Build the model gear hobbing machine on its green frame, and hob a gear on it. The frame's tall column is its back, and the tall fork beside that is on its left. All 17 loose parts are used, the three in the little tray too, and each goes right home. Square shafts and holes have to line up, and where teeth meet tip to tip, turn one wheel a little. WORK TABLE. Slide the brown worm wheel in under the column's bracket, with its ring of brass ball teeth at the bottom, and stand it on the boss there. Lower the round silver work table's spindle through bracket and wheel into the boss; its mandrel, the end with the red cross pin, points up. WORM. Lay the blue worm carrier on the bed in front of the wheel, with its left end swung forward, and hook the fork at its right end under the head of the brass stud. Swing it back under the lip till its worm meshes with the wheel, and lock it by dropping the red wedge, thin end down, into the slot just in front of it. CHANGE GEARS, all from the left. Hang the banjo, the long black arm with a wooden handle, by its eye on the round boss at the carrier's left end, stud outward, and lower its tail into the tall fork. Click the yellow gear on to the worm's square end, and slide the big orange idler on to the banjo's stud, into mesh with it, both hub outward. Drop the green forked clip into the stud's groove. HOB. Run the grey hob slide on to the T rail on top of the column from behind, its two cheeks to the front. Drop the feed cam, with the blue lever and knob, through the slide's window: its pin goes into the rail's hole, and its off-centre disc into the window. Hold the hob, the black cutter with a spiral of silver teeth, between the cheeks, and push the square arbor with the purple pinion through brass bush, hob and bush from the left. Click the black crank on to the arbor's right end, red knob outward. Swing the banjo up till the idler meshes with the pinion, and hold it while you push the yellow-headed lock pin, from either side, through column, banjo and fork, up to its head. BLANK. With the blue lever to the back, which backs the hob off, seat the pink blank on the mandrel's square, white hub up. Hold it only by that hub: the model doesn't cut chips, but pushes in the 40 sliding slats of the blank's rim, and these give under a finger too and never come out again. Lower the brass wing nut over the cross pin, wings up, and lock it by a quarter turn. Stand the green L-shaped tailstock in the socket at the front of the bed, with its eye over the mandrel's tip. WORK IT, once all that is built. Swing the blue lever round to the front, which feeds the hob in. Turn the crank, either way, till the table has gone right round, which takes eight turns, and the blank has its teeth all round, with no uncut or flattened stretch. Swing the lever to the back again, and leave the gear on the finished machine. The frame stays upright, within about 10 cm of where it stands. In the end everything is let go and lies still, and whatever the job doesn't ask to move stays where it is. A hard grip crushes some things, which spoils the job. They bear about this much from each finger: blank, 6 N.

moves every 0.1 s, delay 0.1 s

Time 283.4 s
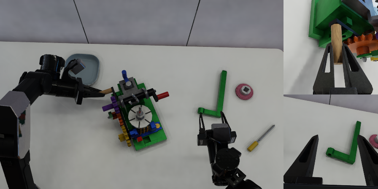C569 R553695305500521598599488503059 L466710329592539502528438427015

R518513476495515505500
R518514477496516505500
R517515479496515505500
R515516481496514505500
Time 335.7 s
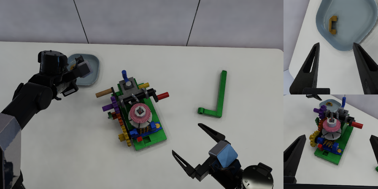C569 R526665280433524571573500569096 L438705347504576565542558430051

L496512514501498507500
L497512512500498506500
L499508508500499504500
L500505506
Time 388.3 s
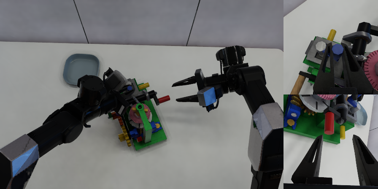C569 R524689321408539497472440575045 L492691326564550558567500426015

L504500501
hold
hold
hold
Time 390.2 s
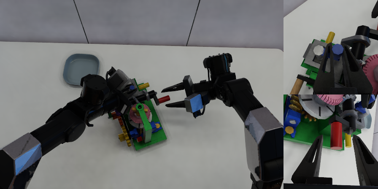C569 R516695318408540498472440575045 L493691326564550558567500426015

R495502498500500500460
R498502498500500500460
R500501499500500499468
R500500500500500499485
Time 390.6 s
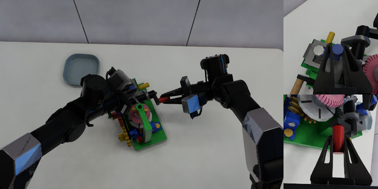C569 R514696318408540498472440575016 L493691326564550558567500426015

R500500500500500500485
R499500500500499500485
hold
hold
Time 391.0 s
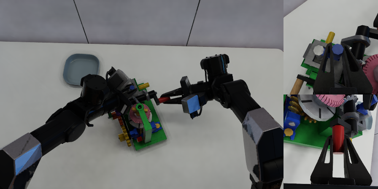C569 R514695318408540498472440575016 L493691326564550558567500426015

hold
hold
hold
hold
hold
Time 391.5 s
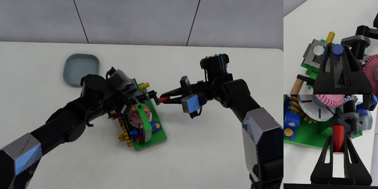C569 R514695318409540498472440575016 L493691326564550558567500426015

R498490504
R497479509
R493479519
R490487526
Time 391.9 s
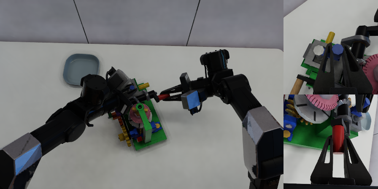C569 R514691320409541497471441576016 L493691326564550558567500426015

R489502529
R489513529
R492525522
R495533516
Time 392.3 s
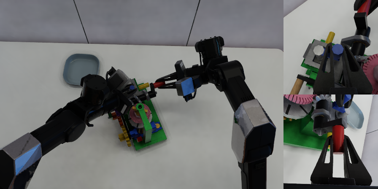C569 R510690329409541498471440574016 L493691326564550558567500426015

R500534503
R504532492
R509521480
R511510475
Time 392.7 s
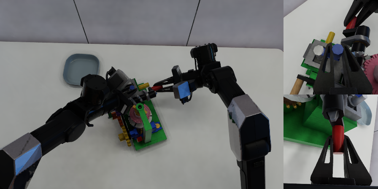C569 R510702330408539496471440575016 L493691326564550558567500426015

R512497472
R512487472
R509475479
R506467485
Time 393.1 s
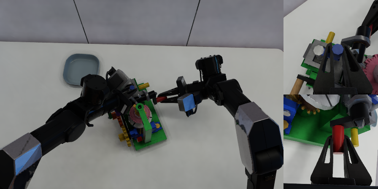C569 R513703321409540497471441575016 L493691326564550558567500426015

R502465498
R498464508
R493473520503500501490
R490486527
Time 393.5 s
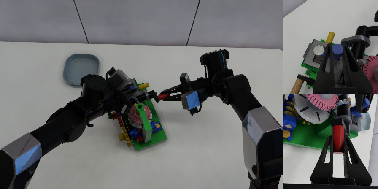C569 R514691320409541498471441575016 L493691326564550558567500426015

R489502529
R489514529
R492525522
R495533516
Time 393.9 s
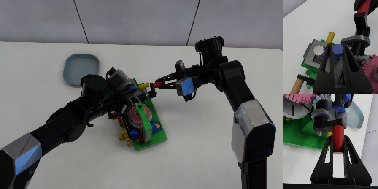C569 R510690329409541498471439574016 L493691326564550558567500426015

R500534503
R504533492
R508521480
R511509476
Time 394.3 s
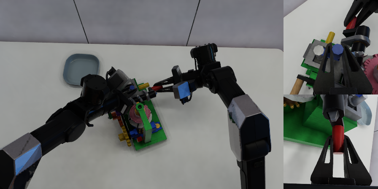C569 R510702330408540497471440575016 L493691326564550558567500426015

R512497472
R512487472
R509475479
R507467485
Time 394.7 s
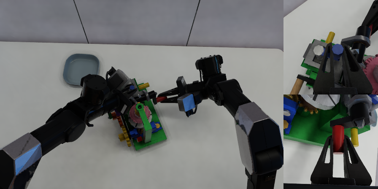C569 R513703321409541497471441575016 L493691326564550558567500426015

R502465498
R498464508
R493474520
R490486527
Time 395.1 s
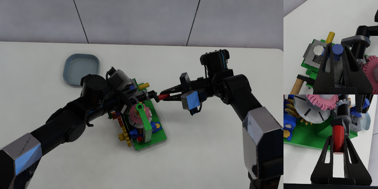C569 R514691320409542498471441575016 L493691326564550558567500426015

R489502528
R489514529
R492525522
R495533516
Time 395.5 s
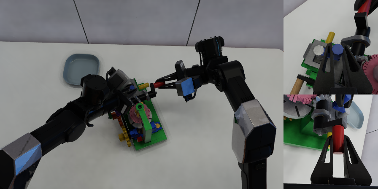C569 R510690329409541498471439574016 L493691326564550558567500426015

R500534503
R504532492
R509521480
R511510476
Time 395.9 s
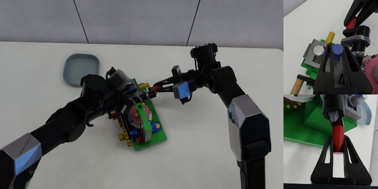C569 R510702329408540497471440575016 L493691326564550558567500426015

R508503482
R508494483
R507490484
R507489484
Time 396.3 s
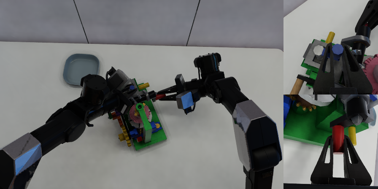C569 R512704323408540497471440575016 L493691326564550558567500426015

R505490489
R504482492
R504473493
R503479495
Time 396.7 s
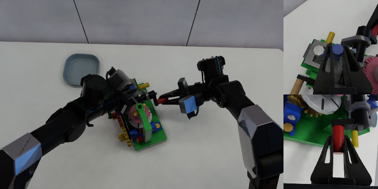C569 R514700319409541497471442576016 L493691326564550558567500426015

R501486499
R501494500
R501496500
R501497500
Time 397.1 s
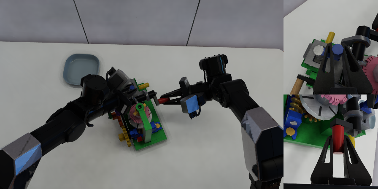C569 R514697318409542497471442576016 L493691326564550558567500426015

R501497500
R501497500
R500498500
hold
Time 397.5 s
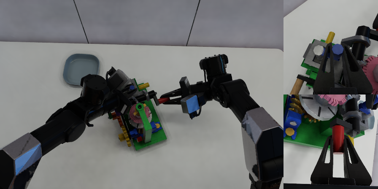C569 R514696318409541497471441575016 L493691326564550558567500426015

hold
hold
hold
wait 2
R498490505
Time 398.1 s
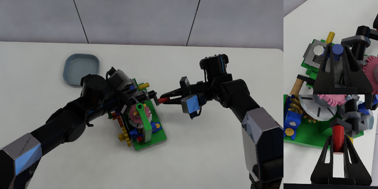C569 R514696318409541497471441575016 L493691326564550558567500426015

R497479509
R493480519
R490489526
R489503529
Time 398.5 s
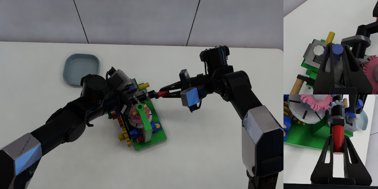C569 R513689322409541498471441575016 L493691326564550558567500426015

R488514529
R491525523
R494534517
R499537503
